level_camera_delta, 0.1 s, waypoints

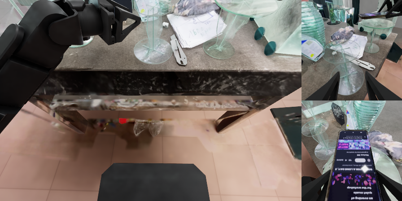R 269 140 415, -63 54 56, 67 1 74, 72. L -48 184 350, 75 24 62, 63 1 -77, 45. Base. Camera 354, 1 86 50, 100 -1 0

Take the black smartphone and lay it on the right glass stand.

R510506500500505501483 L492512501503491499501 B500500500
